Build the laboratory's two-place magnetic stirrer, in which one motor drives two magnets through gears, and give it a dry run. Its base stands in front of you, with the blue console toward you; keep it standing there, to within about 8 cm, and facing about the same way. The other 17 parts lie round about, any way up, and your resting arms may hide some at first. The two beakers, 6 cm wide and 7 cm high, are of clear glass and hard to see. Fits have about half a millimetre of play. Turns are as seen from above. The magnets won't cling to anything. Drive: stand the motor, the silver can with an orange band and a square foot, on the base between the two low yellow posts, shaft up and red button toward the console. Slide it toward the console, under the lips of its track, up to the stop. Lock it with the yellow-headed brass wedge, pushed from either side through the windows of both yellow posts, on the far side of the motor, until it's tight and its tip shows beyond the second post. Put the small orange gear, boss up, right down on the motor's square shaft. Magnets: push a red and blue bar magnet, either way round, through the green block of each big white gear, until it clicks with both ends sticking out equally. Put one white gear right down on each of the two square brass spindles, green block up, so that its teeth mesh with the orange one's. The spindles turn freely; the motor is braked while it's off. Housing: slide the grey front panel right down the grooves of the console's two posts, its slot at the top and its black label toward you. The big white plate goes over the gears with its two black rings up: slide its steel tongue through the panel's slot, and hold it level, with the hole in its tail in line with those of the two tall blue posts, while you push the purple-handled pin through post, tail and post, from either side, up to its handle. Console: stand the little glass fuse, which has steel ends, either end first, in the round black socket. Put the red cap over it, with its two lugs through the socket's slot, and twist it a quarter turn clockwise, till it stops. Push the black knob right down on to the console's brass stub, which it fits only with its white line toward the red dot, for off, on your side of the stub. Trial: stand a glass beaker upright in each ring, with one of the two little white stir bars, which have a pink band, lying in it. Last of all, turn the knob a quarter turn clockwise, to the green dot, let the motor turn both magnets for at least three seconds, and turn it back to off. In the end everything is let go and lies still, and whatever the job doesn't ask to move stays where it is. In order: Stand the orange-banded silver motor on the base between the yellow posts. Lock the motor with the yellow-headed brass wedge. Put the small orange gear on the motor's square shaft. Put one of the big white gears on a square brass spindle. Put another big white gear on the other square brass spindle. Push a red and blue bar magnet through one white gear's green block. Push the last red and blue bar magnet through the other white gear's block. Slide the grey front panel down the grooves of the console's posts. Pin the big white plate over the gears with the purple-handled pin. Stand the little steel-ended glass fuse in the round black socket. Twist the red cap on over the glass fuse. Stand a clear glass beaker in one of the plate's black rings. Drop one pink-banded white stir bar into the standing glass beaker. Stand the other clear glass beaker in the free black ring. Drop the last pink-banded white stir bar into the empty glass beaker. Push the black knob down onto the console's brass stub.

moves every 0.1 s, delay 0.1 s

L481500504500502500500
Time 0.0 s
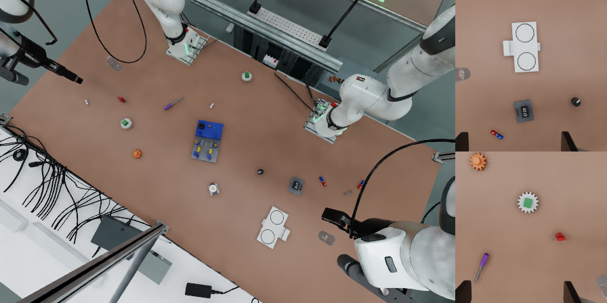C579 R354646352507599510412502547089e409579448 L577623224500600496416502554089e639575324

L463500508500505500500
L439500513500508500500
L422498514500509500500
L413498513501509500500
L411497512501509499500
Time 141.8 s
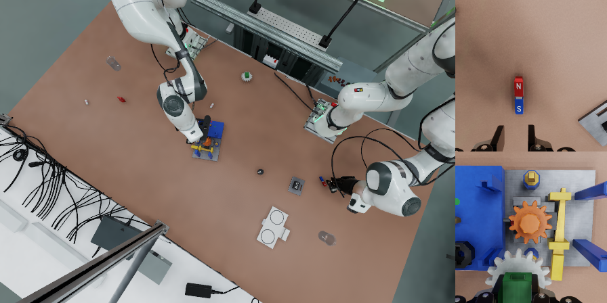C579 R459718315501600501483501401029e425596416 L635724256489597523409500458027e646575323

R502507490
R501504493
R500500497
R499498499
R499497501
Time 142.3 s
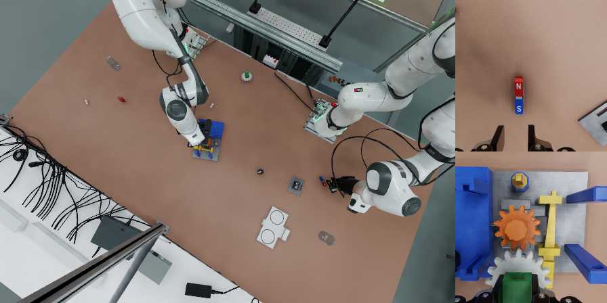C579 R459721312500600500483500401029e426599413 L635724256489597523409500458027e646575323

R499497503
R499498503
R499498503
R499498503
R499498503
R499498503
R499498503
R499498503
R499498503
R499498504
R499498504
R499499503
R499499503
R499500503
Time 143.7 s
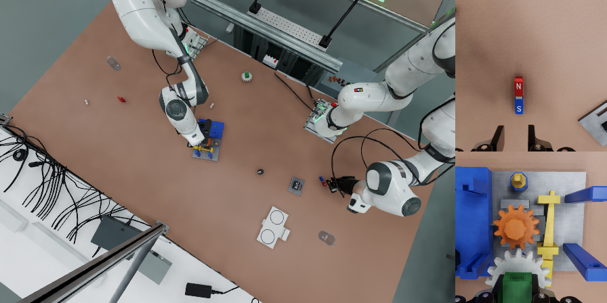C579 R459720312500600499483499401029e426599414 L635724256489597523409500458027e646575323

R499500502
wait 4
R500502499
R500503499500501499490
R499504500
R499504499500502499490
R500505499
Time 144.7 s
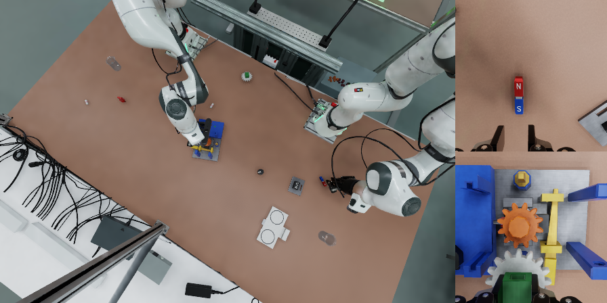C579 R459720313499600500483500401029e426598414 L635724256489597523409500458027e646575323

R501505498
R501505498
R501506497
R501505496
R501505496
R501505495
R501505495
R502504495
R502504495
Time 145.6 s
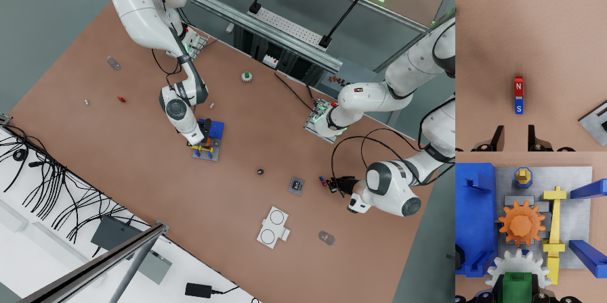C579 R458721313499600500482500402029e426598414 L635724256489597523409500458027e646575323

R502504496
R502504497
R502504498
R502503498
R501502499
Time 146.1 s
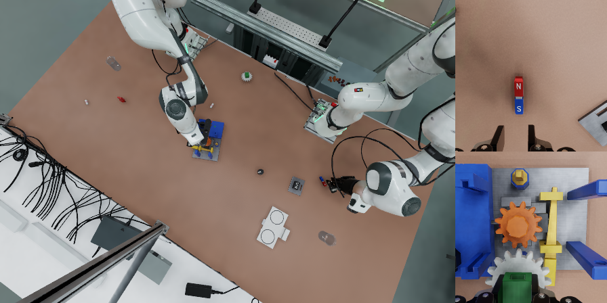C579 R459722313500600499482499402029e426598414 L635724256489597523409500458027e646575323

R501502499
R501502499
R501502499
R501502499
R501502500
R501503500
hold
R500500500
R499501500
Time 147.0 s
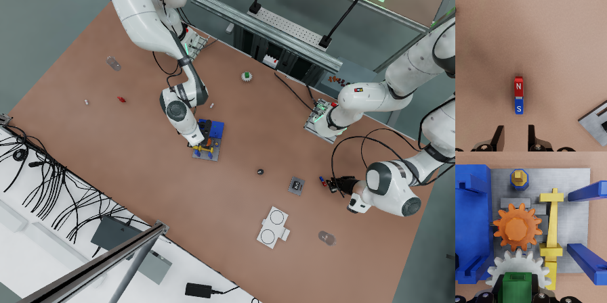C579 R459723312500600500482500402029e426599413 L635724256489597523409500458027e646575323

R499501500
R499501500
R500501500
R500502500
R500502500
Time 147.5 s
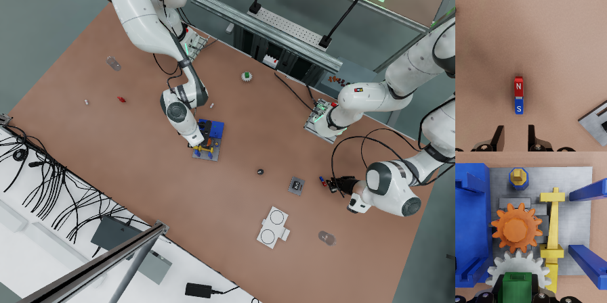C579 R459725312501600500481500402029e426600412 L635724256489597523409500458027e646575323

R499501500
R499501500
R499502500
R499503500
R499504500
R500505500
R500505500
R499505500
R499505500
R500505500
R500505500
R500505500
R499505500
R499505500
R499502500
R499499499
R499499499500500500516
R499499499500500500516
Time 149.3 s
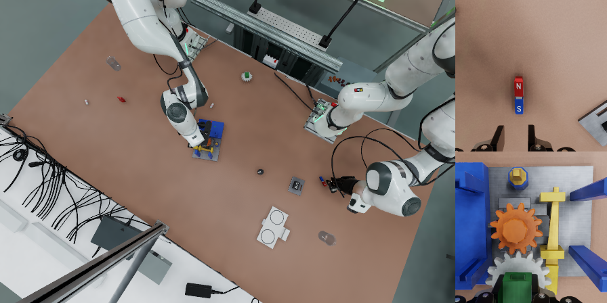C579 R459726312501600500481500402029e426601412 L635724256489597523409500458027e646575323

R499499499500500500516
R499499499500500500512
R500498499
R500496499
R500497500
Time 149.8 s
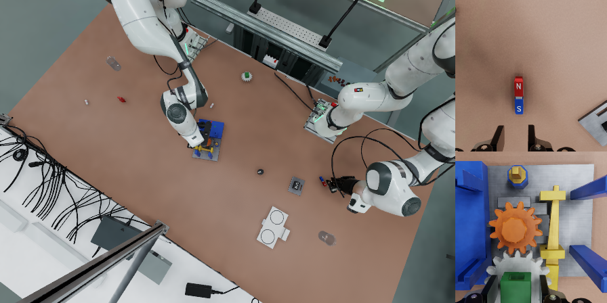C579 R459726312501600501481501402045e425601411 L635724256489597523409500458027e646575323

R500497500
R500498501
R500498501
R500498502
R500498502
R500498502
R500498502
R500498502
R500498502
R500498502
R500498502
R500498502
R500498502
R500499502
R500500502
R500500502
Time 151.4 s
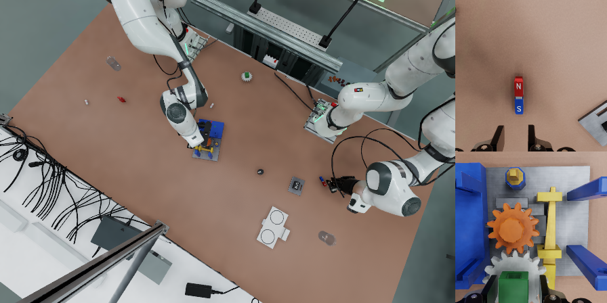C579 R459726312501600500481500402045e425600412 L635724256489597523409500458027e646575323

R500501502
R500500502
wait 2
R500489502
R500477502
R506468511500499500500
R513464520
R526473540500497499500
R536483557500496499500
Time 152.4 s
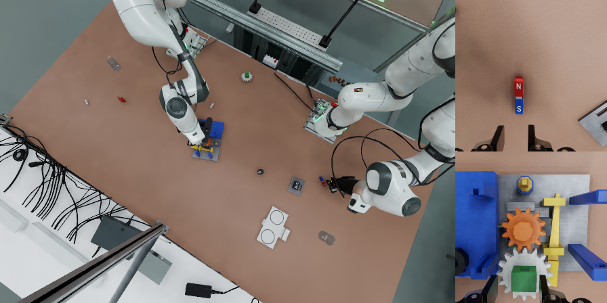C579 R461717315500600500483500402045e426596416 L635724256489597523409500458027e646575323

R543493571500495499500
R546498576499496499500
R547499576498496500500
R547498575498496500500
R547497573498497499515
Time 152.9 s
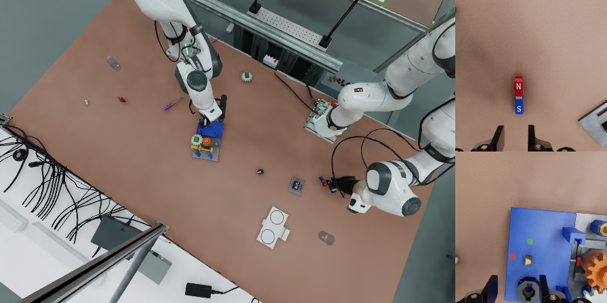C579 R479715341500600503492503400045e430587429 L635724256489597523409500458027e646575323

R548496572497497498515
R548496570497497498515
R548496570497497499500
R549495569497497499500
R550494568497496498500
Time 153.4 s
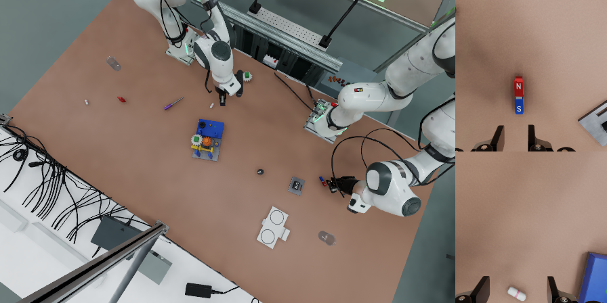C579 R498716371499600503500503400060e435581443 L635724256489597523409500458027e646575323

R551494568497496498500
R551494567497496497500
R553494567497497497500
R554494567498497497500
R553496565498497497500
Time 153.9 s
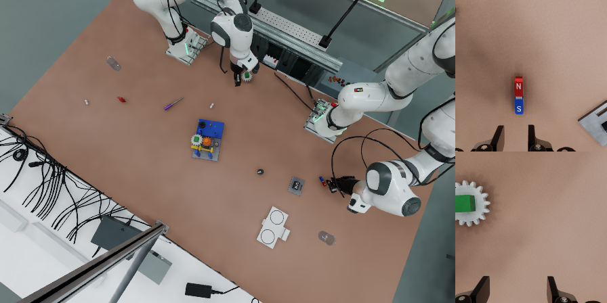C579 R516716399498600502509502400060e439578452 L635724256489597523409500458027e646575323

R553498562498497497500
R543504547498498497500
R536511532498498497500
R526511514499499497500
R521510504501500496500
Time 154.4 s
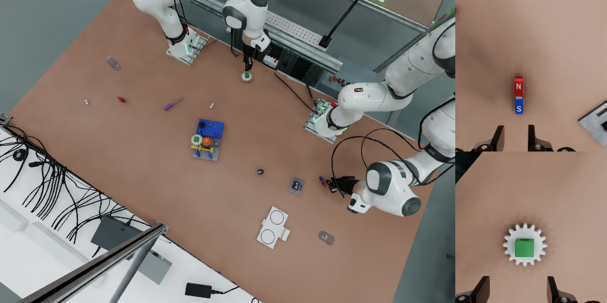C579 R529716421497600500514500401060e442578456 L635724256489597523409500458027e646575323

R518508498501501496500
R517505496501501496500
R516503495500501497500
R516502494500502497500
R515502495501502497500
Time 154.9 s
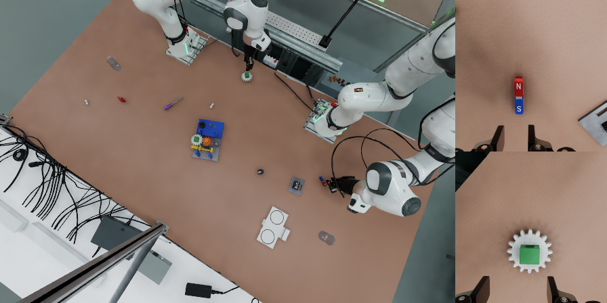C579 R530718422498600500515500401060e443579454 L635724256489597523409500458027e646575323

R512502496
R508501497
R503501498
hold
hold
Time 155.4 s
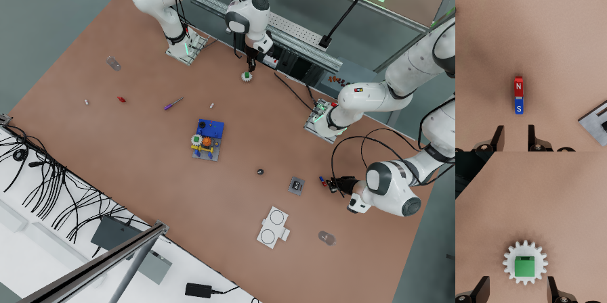C579 R534719421501600502513502401060e444580451 L635724256489597523409500458027e646575323

R498498500
R498498500
R498498500
R498498500
R498498500
R498498500
R498498500
R498498500
R498498500
R498498500
R498498500
R498498500
R498498500
R497499500
R497500501
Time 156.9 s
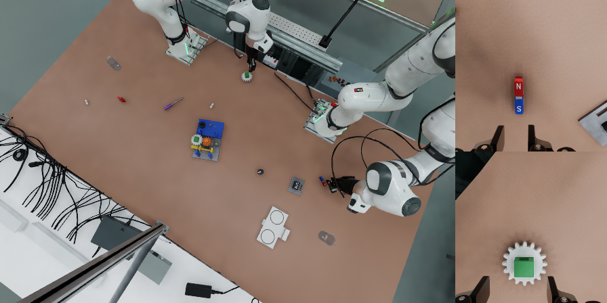C579 R534718421501600501513501401060e444580451 L635724256489597523409500458027e646575323

R497501501
R498501501
hold
hold
hold
